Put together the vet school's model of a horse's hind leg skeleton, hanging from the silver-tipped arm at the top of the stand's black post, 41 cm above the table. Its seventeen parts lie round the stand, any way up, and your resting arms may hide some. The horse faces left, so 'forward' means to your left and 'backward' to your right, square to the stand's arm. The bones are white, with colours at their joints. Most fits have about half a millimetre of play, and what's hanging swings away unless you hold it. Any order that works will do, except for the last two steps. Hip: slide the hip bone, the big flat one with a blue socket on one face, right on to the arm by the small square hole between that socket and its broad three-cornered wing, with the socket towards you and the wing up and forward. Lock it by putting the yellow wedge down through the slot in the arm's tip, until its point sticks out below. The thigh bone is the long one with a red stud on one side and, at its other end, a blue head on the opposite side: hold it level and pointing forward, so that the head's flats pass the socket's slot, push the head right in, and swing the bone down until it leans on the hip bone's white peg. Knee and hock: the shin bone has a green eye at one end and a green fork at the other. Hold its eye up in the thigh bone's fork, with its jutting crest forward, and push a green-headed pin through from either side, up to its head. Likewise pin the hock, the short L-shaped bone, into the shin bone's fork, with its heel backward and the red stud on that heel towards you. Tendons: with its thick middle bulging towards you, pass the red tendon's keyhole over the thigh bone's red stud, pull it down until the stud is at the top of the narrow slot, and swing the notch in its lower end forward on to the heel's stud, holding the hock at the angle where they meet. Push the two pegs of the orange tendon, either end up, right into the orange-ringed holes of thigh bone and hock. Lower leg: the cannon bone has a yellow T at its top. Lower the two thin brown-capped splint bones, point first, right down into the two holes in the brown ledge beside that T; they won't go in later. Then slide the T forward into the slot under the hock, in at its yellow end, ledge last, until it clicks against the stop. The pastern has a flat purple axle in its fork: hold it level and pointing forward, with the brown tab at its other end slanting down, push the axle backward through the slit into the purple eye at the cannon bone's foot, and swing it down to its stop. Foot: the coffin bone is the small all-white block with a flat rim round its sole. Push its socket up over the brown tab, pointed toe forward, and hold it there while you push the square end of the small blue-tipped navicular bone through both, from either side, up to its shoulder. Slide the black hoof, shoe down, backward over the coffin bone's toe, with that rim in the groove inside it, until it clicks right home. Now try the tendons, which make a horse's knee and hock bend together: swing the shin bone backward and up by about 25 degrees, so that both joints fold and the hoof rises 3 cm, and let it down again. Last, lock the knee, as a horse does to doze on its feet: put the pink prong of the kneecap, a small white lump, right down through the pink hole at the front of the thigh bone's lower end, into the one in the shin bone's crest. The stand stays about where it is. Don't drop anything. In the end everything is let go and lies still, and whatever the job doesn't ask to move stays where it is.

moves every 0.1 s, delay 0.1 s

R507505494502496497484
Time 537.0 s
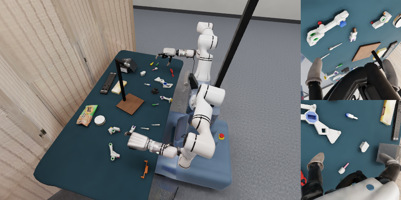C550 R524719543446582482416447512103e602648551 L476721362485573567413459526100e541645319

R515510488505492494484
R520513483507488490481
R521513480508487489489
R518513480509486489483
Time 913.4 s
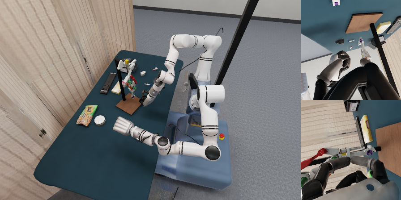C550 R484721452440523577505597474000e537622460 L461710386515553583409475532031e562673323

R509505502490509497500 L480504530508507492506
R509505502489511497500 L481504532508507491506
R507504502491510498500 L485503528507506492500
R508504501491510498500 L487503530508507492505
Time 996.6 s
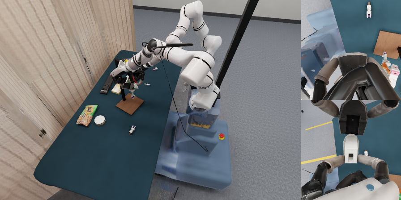C550 R477671424487568427413527541022e551592482 L467660409531595502416527546050e539586359

R498498495
R499499495
R499499496
R499499496
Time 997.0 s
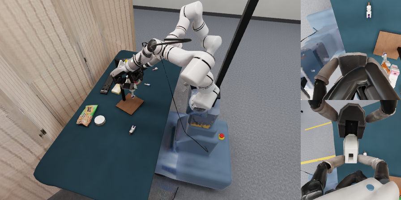C550 R476670422487568427412526540022e550593482 L467660409531595502416527546050e539586359

R499499497
R499498497
R499497496
R498497496
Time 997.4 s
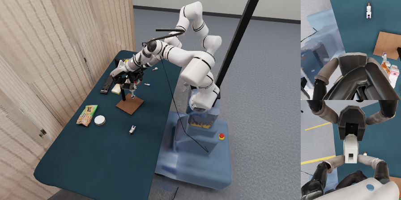C550 R475669421487568428413527541022e550593481 L467660409531595502415527546050e539586359

R499498497
R498498496
R498497496
R498496496
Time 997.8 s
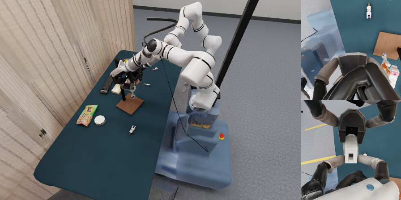C550 R475669421487568428413527541022e550593480 L467660409531595502415527546050e539586359

R498497496 L501500502
R498497497 L502500502
R499498497 L502501502
R499498497 L502501502
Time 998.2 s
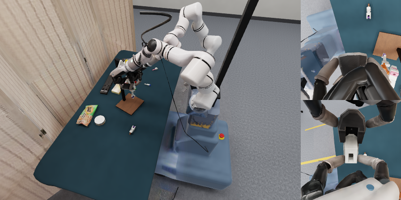C550 R475668420487568428413527541022e550594480 L467659408531595502415527546050e539586359

R499498497 L502501503
R499498497 L502501502
R499498497 L502501502
R499498497 L502501502
R499498497 L502501502
R499498497 L502501502
R499498497 L502501502
R499498497 L502501502
R499498497 L502501503
R498496496 L502501503
R496494494 L502501502
R495492492 L502501502
R494491491 L503501503
R494490491 L503502504
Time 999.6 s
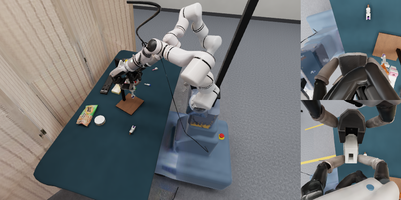C550 R474668420488569429413527541022e549594479 L467659408530595501415526546050e539586359

R496494493 L502501502
R496493492 L502501502
R495492492 L502501502
R495492491 L502501503
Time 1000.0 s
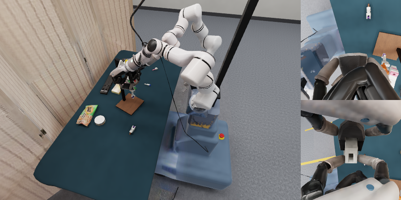C550 R472666418487569428413527541022e549595478 L467659408531595502415526546050e539586359

R494491490 L502501503
R494491490 L503501503
R495491490 L503502504
R498496494 L502501503
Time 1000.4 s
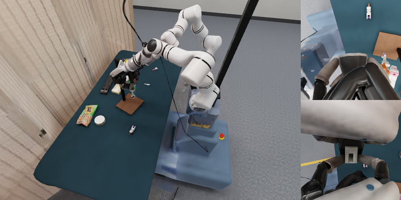C550 R471664416487568428413527541022e548595476 L467659408531595502415527546050e539586359

R498496494 L502501503
R499496494 L502501503
R499496495 L502501503
R499496495 L502501503
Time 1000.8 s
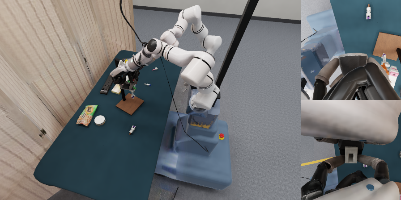C550 R470663416487569429413527542022e548596476 L467659408531595502415527546050e539586359

R499496495 L502501503
R499496495 L502501503
R499496495 L502501503
R499496495 L502501503
R499496495 L502501503
R499496495 L502501503
R499496495 L502501503
R499496495 L502501503
R499497497498501502490 L503501503
R500498499498501503490 L503502504
R499496499501500500490 L503502504
R498493498503501496490 L502501503
R499494495497505498490 L502501502
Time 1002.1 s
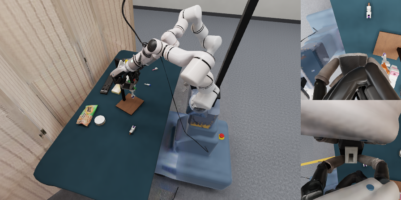C550 R471664416487570430414527543022e548595476 L467660409531595502415527546050e539586359

R500496493492508502490 L503502502
R498496494493500505490 L503502502
R495495495494491507490 L502501502
R495492495501493506490 L502501503
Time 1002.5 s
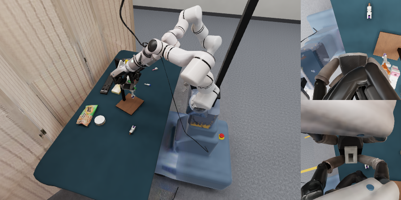C550 R471664416483565426416529545022e549595475 L468660409531595502415527546050e539586359

R497490495509498504490 L502501504
R498491495504501497490 L503501503
R498493494496500491490 L503502502
R498495493492503499490 L503502502
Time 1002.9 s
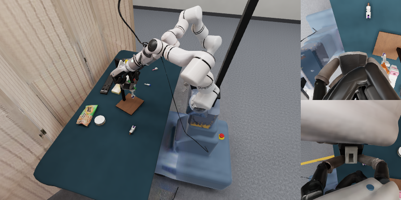C550 R471663417487571431414528544022e549596474 L467660409530595502415526546049e539586359

R499496492493506508490 L503502502
R499495494499499507490 L503502502
R497494495501494502490 L502501503
R497495496500496500490 L500499502
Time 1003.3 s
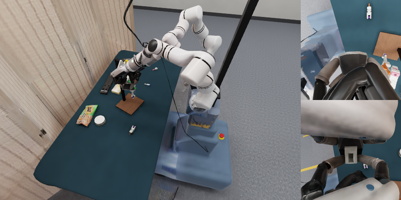C550 R471664416482567428416528547022e549595474 L468660409531595501415527546049e539586359

R498497497 L499498501
R499498497
R499498497
R499498498
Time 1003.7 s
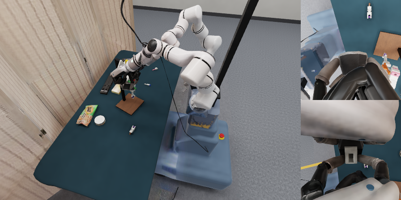C550 R471663416485568428415528544022e549595475 L467660408531595502415527546049e539586359

R499498498
R498497497
R499498497
R499498497
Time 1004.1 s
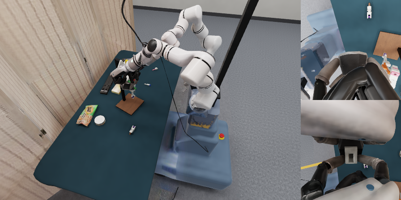C550 R471663416485567428415528544022e549595475 L467660409531595502415527546049e539586359

R499498497
R499498497
R499498497
R499498497
R499498497
R499499497
R499499497499500500519
R499498497499500500519
R500498498499500501515
R502502500500500500505 L497499498
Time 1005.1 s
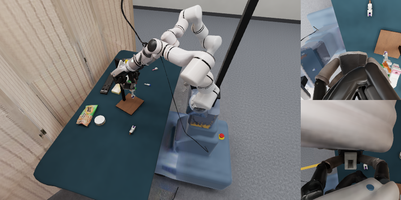C550 R470662415484566427414528544026e549595475 L468660410532595503416527547049e539586359

L497499497
L498499498
R502497505 L498499498
R503493509 L499500498
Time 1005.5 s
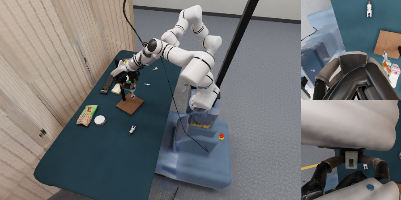C550 R470662416484567427414527543027e549595476 L468660410532595502416527547049e539586359

R503484517
R504479524
R502485517
R501495507
